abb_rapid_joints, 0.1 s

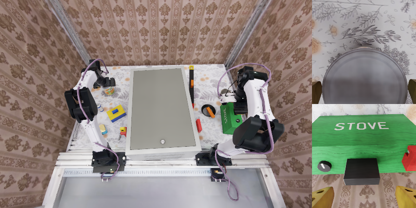R joints -18 89 85 -82 17 -99, 253 -433 187, -3 -30 -95, 99 -13 1, 66. L joints 7 122 102 -49 2 2, 492 390 84, 36 4 -93, 14 -99 1, 91. Camera -108 3 845, 50 3 -87, 0 -100 -3
T_ROB_R: MoveAbsJ [-18.0,88.7,84.8,-82.3,17.2,-99.5], vmax, fine, tool0;
T_ROB_R: g_MoveTo 66.2;
T_ROB_L: MoveAbsJ [7.1,121.9,102.4,-48.8,1.6,2.0], vmax, fine, tool0;
T_ROB_L: g_MoveTo 91.2;

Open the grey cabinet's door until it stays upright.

T_ROB_R: MoveAbsJ [-14.9,86.8,85.6,-84.4,14.3,-95.6], vmax, fine, tool0;
T_ROB_R: g_MoveTo 66.0;
T_ROB_L: MoveAbsJ [7.2,122.3,106.5,-51.8,1.8,2.0], vmax, fine, tool0;
T_ROB_L: g_MoveTo 92.6;
